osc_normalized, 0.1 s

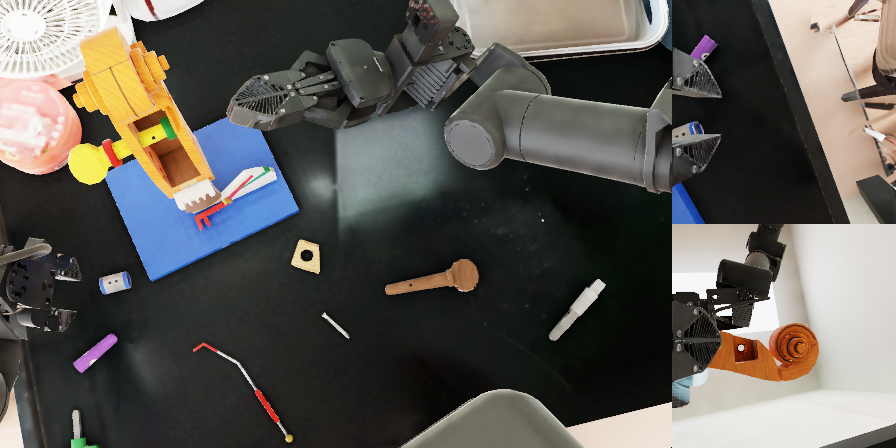R 456 -29 220, 7 91 41, 99 -3 -11, 1. L 402 245 53, 2 -1 -100, 84 -55 3, 36. Camera 190 1 928, 16 -8 -98, -46 -89 0

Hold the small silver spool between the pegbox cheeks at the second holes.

[0.000, 0.000, 0.000, 0.000, 0.000, 0.000, 0.96, -0.003, -0.031, 0.010, -0.043, 0.042, 0.105, 0.34]
